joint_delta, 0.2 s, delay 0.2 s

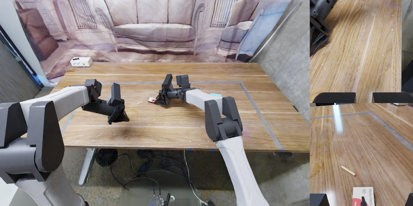R joints 15 156 125 -6 -54 -30, 582 32 14, 25 90 -34, 96 -27 -1, 30. L joints 4 107 77 -47 54 75, 380 166 97, 19 -79 -58, -97 -22 -1, 0. Camera -14 25 626, 69 2 -73, 2 -100 -1

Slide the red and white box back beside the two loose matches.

R499502502487500496527
